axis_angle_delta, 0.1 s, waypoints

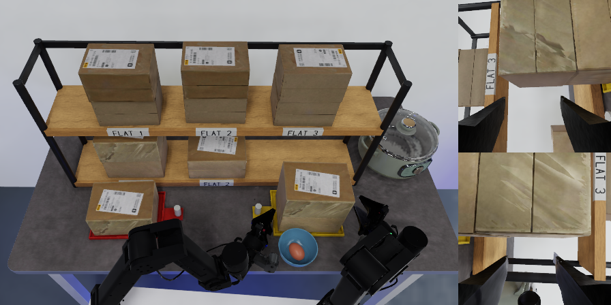R 294 -414 151, 91 40 -8, 8 2 100, 50. L 244 -147 156, 84 -54 7, 9 1 -100, 58. Camera -246 -16 1084, 61 -1 -79, 2 -100 2

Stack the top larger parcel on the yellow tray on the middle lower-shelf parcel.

right position: -0.3 0.3 -0.4; rotation: 0.49 0.23 0.84 0.8; gripper: 5.0
left position: -0.2 -0.2 -0.1; rotation: -0.82 -0.06 0.57 0.6; gripper: 5.9
